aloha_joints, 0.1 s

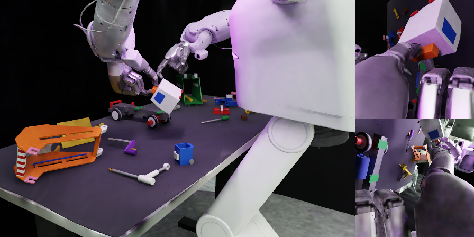R joints 91 -43 -13 71 -48 33 4, 483 -111 183, -48 69 -54, -82 -14 55, 89, tips -52 -44 202, -52 -148 200, -18 -75 99, 1 -78 91, 19 -87 80. L joints 111 -57 -37 96 -19 30 -25, 381 146 168, -54 -69 -48, 56 12 -82, 12, tips -39 85 193, -39 105 194, -17 75 101, 3 76 93, 21 82 84. Camera -227 922 338, 54 -80 -26, -83 -56 0
[1.935, -0.994, -0.646, 1.668, -0.327, 0.531, -0.437, 0.13, -0.039, 0.085, 0.193, -0.039, 0.105, 0.194, -0.017, 0.075, 0.101, 0.003, 0.076, 0.093, 0.021, 0.082, 0.084, 1.595, -0.754, -0.234, 1.233, -0.829, 0.582, 0.076, 0.95, -0.052, -0.044, 0.202, -0.052, -0.148, 0.200, -0.018, -0.075, 0.099, 0.001, -0.078, 0.091, 0.019, -0.087, 0.080]

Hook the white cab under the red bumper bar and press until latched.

[1.929, -0.980, -0.648, 1.681, -0.300, 0.527, -0.434, 0.00, -0.039, 0.085, 0.193, -0.039, 0.105, 0.194, -0.017, 0.075, 0.101, 0.003, 0.076, 0.093, 0.021, 0.082, 0.084, 1.595, -0.754, -0.234, 1.233, -0.829, 0.582, 0.076, 0.97, -0.052, -0.045, 0.202, -0.052, -0.148, 0.200, -0.018, -0.075, 0.099, 0.001, -0.078, 0.091, 0.019, -0.087, 0.080]
